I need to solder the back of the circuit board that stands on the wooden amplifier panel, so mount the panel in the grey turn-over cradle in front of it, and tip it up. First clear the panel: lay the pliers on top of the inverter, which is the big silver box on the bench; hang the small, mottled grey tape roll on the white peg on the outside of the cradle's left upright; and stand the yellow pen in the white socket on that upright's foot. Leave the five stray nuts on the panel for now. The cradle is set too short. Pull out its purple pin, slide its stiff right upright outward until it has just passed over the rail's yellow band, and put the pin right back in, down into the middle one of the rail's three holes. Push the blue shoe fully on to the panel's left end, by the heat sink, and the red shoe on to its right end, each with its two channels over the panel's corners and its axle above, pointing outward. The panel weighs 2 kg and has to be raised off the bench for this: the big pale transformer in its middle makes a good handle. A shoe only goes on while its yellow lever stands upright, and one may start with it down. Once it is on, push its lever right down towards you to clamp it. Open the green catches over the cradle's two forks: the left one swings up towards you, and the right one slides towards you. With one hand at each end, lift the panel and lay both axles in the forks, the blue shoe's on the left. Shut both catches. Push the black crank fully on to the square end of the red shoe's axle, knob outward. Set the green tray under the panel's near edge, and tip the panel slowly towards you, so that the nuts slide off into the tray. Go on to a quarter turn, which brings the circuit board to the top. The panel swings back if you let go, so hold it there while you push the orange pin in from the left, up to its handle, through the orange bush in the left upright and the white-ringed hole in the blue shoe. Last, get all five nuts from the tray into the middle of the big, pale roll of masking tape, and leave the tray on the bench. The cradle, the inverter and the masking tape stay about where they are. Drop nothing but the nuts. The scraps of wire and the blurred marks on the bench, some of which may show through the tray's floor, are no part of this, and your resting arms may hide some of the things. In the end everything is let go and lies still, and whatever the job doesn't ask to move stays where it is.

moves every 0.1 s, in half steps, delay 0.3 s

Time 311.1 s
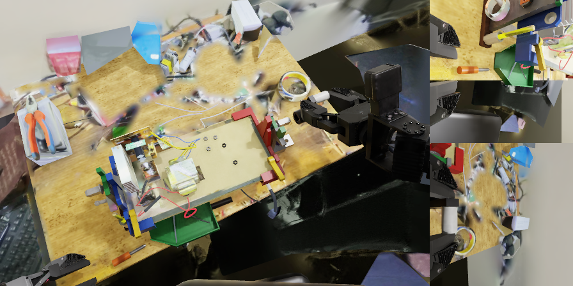C566 R556654347467556576592500540047e641585250 L430693257569559541549503413032e387590179

R497500503 L495512495
L497508495
hold
hold
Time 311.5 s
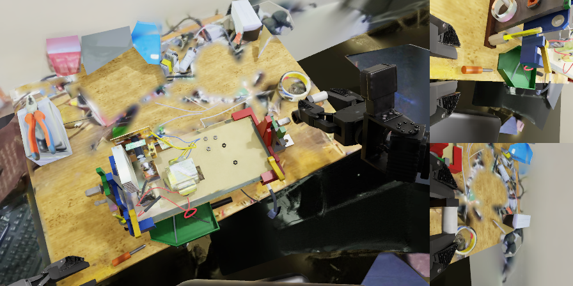C566 R555654347469556577593501537047e640587251 L429695256569559542552501414032e386590181

hold
R496500499498502498490
R490500498
R484498497
R485500495498498500490
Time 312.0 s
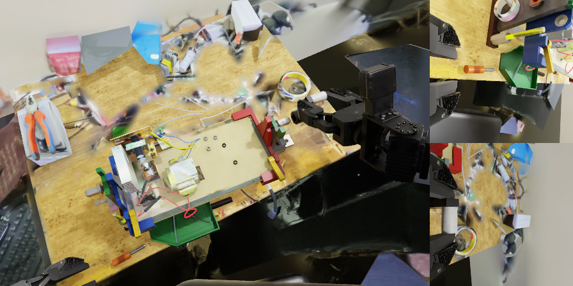C566 R555655347470557577593500537047e640587252 L429696255569559542552501415032e386590181

R489500496
R491498496
R489500496
R487500493
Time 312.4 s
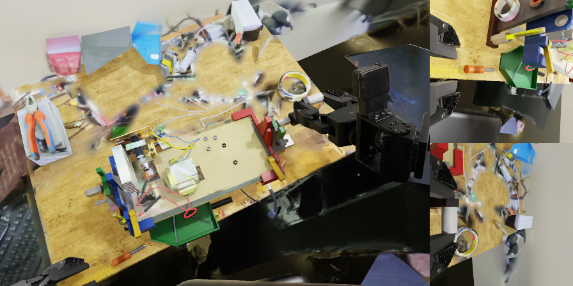C566 R553655346470558576593500537047e639590253 L429696255569559542552501415032e386590181

R487498493
R485498493
R485500493
R485500495
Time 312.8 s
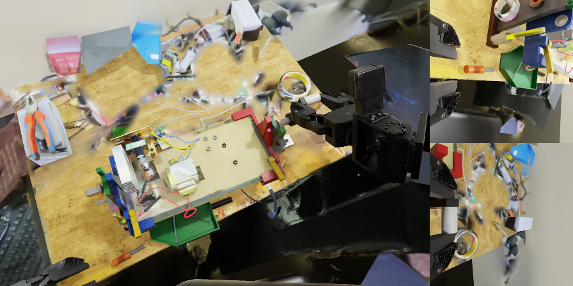C566 R551655346470558576593500536047e639591254 L429696255569559542552501415032e386590181

R481500492
R478500489
R478500487
R484502490
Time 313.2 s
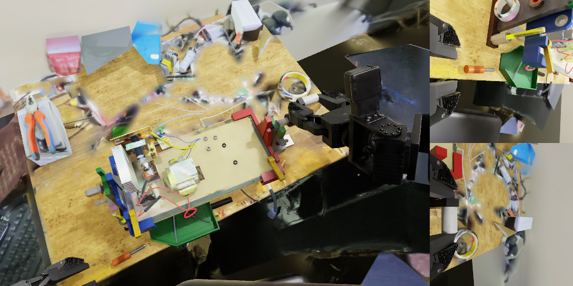C566 R550655346472558576593499536047e638593254 L429696255569559542552501415032e386590181

R482502490
R484502490
R484502490
R484502490
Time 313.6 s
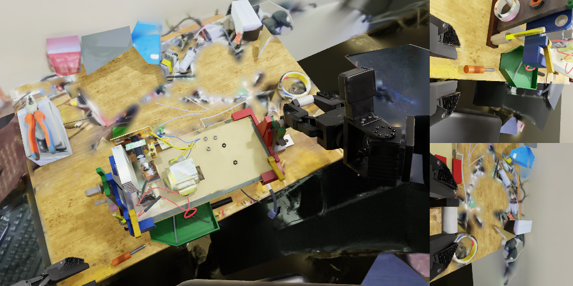C566 R547655345471558576593499536047e638595255 L429696255569559542552501415032e386590181

R484502490
R482502490
R484502490
R488502491
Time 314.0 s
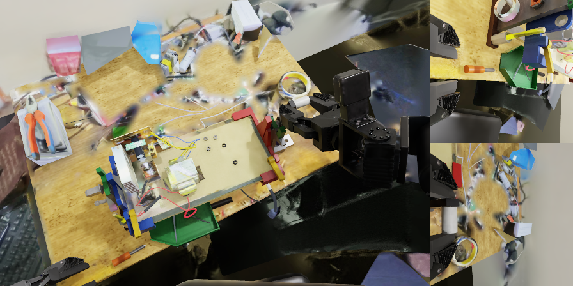C566 R545655344471558576593499536047e637597256 L429696255569559542552501415031e386590181

R490502492
R490502492
R490502492
R490502492
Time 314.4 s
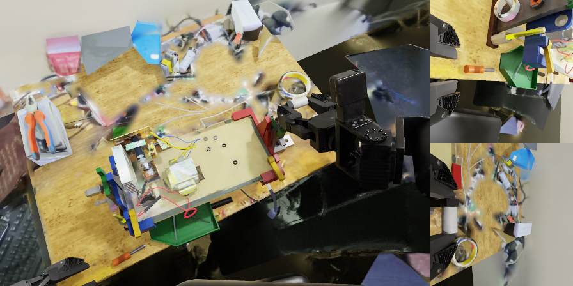C566 R544655344472558577593499535047e636598257 L429696255569559542552501415031e386590181

R490502492
R490502492
R490502492
R490502492498498502517
R490502492498498502517
R491502492498498502514
R498502498500500500507
hold
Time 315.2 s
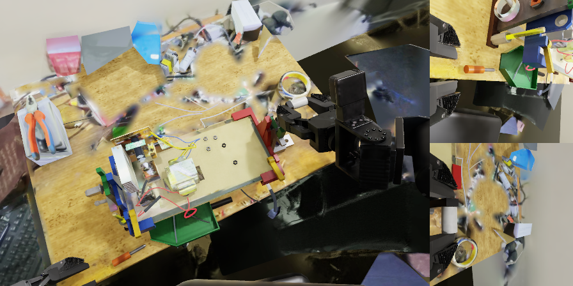C566 R543655343471558576593499536051e636599257 L429696255569559542552501415031e386590181

hold
hold
hold
R511484476
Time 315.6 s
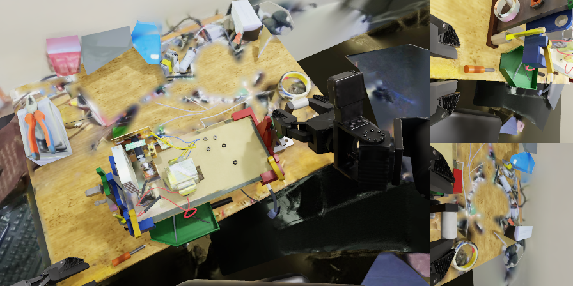C566 R542655343470558576593500536062e636598257 L429696255569559542552501415031e386590181

R518466453
R503476439497498497494
R484498431491498496494
R483506445491498496495
R475518456493498496490
R465530456491500496491
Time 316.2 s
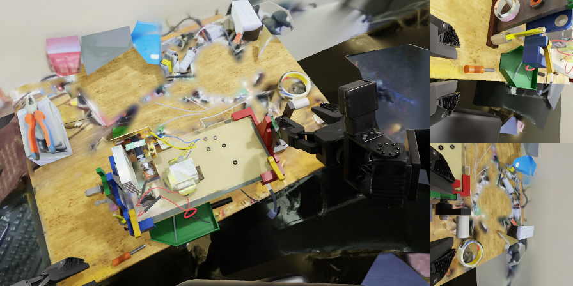C566 R544651333471560575593500536060e639592254 L429696255569559542552501415031e386590181

R456536449488500497493
R455534451488500497490
R458536450491498496493
R458536450491498496495
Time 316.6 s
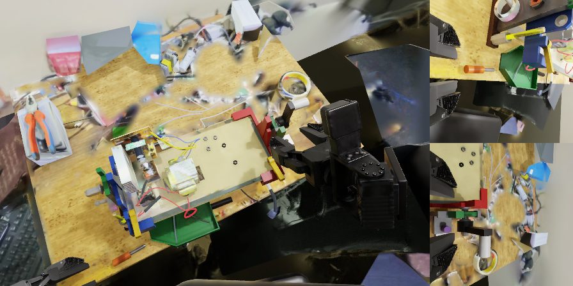C566 R538655323473566571593499536050e636599256 L429696255569559542552501415031e386590181

R458538450490500498491
R458538450490500498493e458572505
R462540451489500496495e455568500
R461540453491500496491
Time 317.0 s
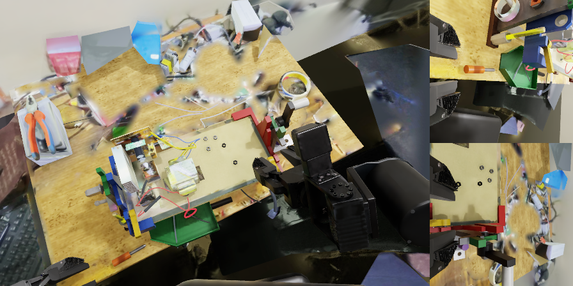C566 R529662313475571566593500536042e629613260 L429696255569559542552501415031e386590181

R461542455491498496493
R462546451489498496495
R463544455491500496495
R463546453491500496500
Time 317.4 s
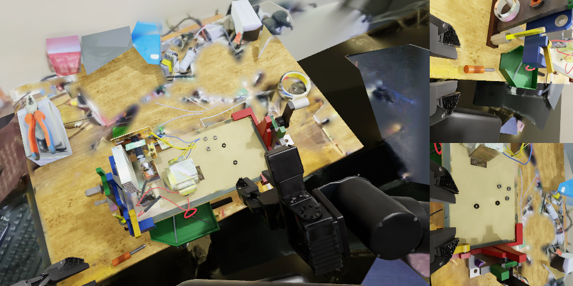C566 R521670303476575561593500536033e620626261 L429696255569559542552501415031e386590181

R465548454491500496500
R467550456489500496500
R470548461491500494500e465464578
R476540470493500492500e453442604
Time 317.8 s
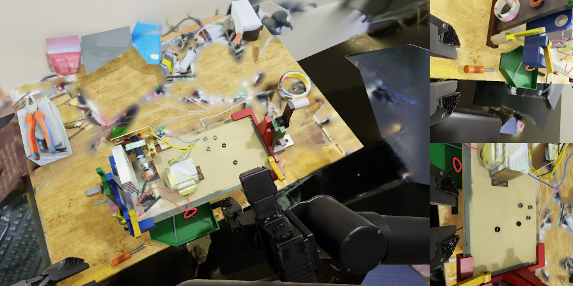C566 R512678293477580556593501537028e610634262 L429696255569559542552501415031e386590181

R484534478496498491500
R496520491499500494500e455450566
R497518493499500496500
R495520495
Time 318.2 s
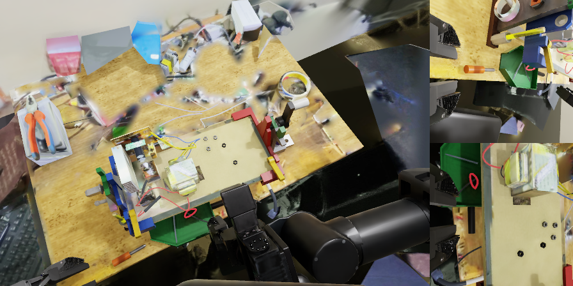C566 R506686285478584550593503536027e603628276 L429696255569559542552501415031e386590181

R493520492498500498500
R495516493
R495514495497500497500e484496509
R497514495e483494513
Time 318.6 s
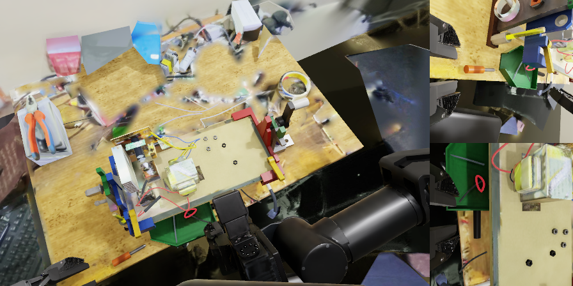C566 R504690283480585549593501537027e596623283 L429696255569559542552501415031e386590181

R496510499
R497512497
R497510497498502500500
R498506500
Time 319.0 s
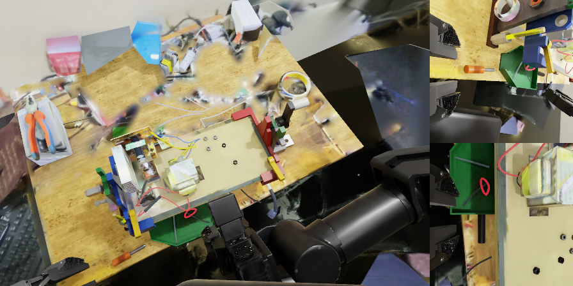C566 R503692281481586547593501537027e593624284 L429696255569559542552501415031e386590181

Re494494507
hold
R502502502
hold
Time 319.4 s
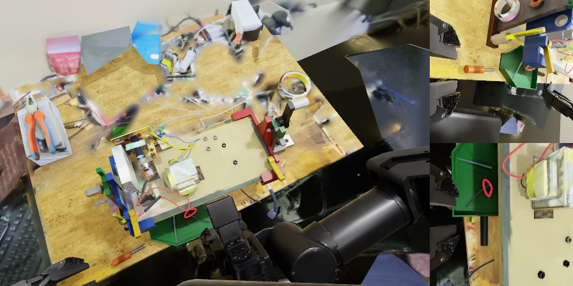C566 R502694280481587546593501536027e592625284 L429696255569559542552501415031e386590181

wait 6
R497520512
R493534521
R497536522
R499522512
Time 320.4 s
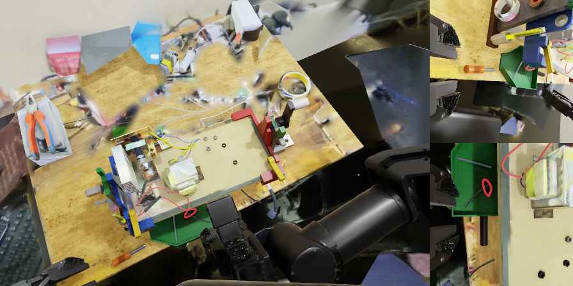C566 R502695281481586547593501536027e592624285 L429696255569559542552501415031e386590181

R500520508
R496520507
R498520508
R499516506e490494508
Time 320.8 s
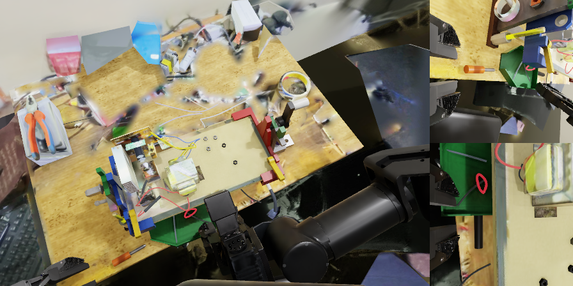C566 R501700285481586547593501536027e591625285 L429696255569559542552501415031e386590181

R501514506e490492510
R500510508
R500512508
R499512506
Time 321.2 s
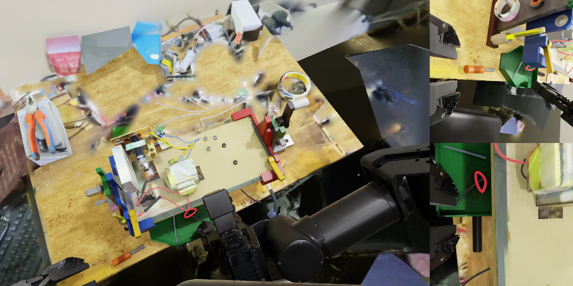C566 R500704286481586547593501536027e590625285 L429696255569559542552501415031e386590181

R499510504
R500506500500500498473
R500502498500498498473
R502500498500500498482
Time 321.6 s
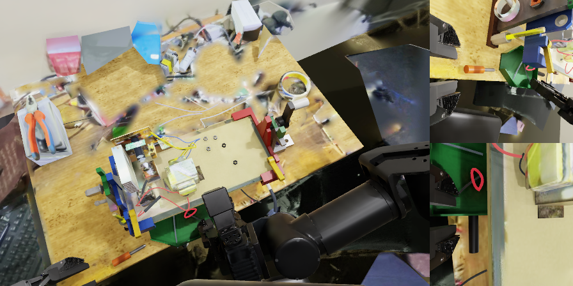C566 R500706288481586547593501536027e589624286 L429696255569559542552501415031e386590181

hold
hold
hold
hold
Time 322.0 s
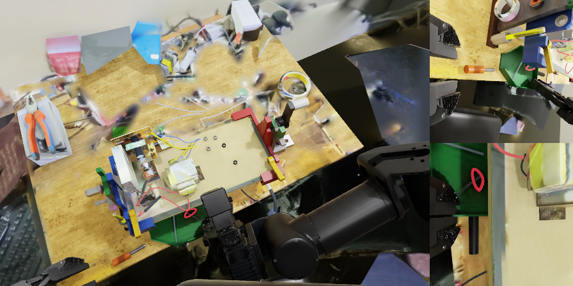C566 R500706288482586547593500537003e588624286 L429696255569559542552501415031e386590181

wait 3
R500494500497500503498
R500486500496500507498 L500500498
R518484510498498508498
R535488520499498506498
R553494528
R559496529
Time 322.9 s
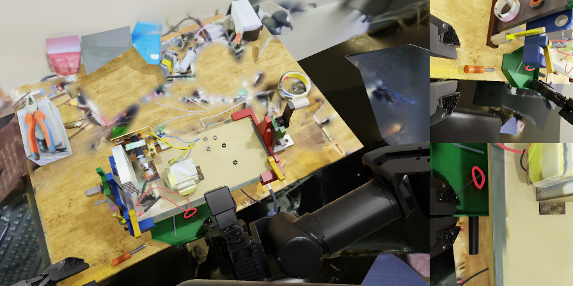C566 R501705288480587546593502536003e592623285 L429696255569559542552501415031e386590181

R543496519
R540494521
R550494525
R544496524
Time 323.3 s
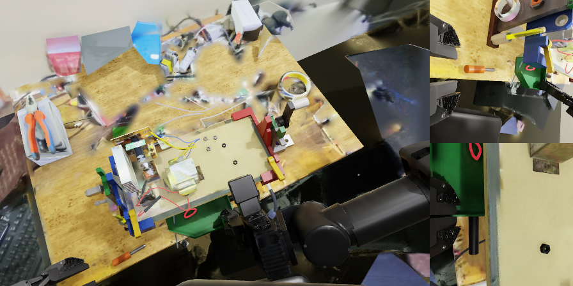C566 R512704293479587545593504536003e603617284 L429696255569559542552501415031e386590181

R540496521e544482475
R550496523e552478466
R539504521503502497498
R509510508506500493498
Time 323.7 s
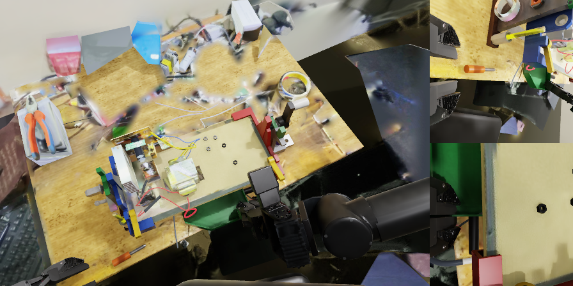C566 R522704297479587545593504537003e612612281 L429696255569559542552501415031e386590181

R494506501503498497524
R498502502500500500524
R498500502500500502520
R498500502500500500508
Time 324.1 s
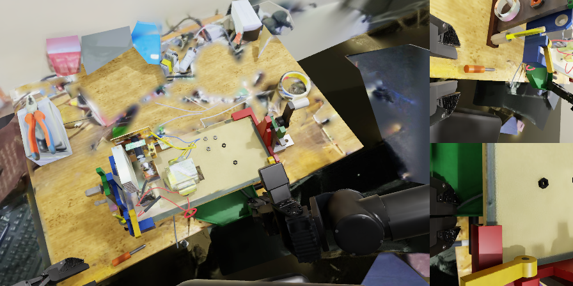C566 R528705300482586547593500537004e616611278 L429696255569559542552501415031e386590181

hold
hold
R498498502
R498498502
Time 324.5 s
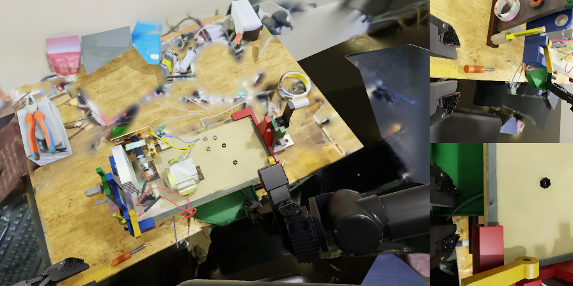C566 R528706300482587547593500536025e616611278 L429696255569559542552501415031e386590181

R503472488
R508446473
R503456478
R506460473500488502500
R518452463500478500500
